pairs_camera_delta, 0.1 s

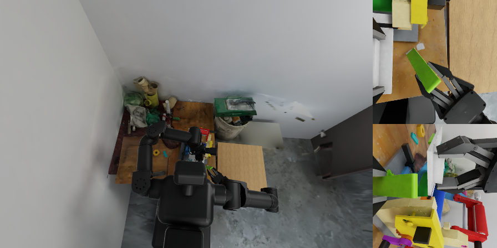R 186 361 1298, -60 -63 50, 80 -52 30, 25. L 117 285 1255, 21 66 73, -16 76 -63, 60. Camera 1424, 2 -47 -88

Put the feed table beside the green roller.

R: position x=+0 y=+0 z=+0 rotation rx=+0.0 ry=-0.1 rz=+0.0 grip=-17 | L: position x=+1 y=-3 z=+3 rotation rx=+0.3 ry=-0.2 rz=-0.3 grip=-17
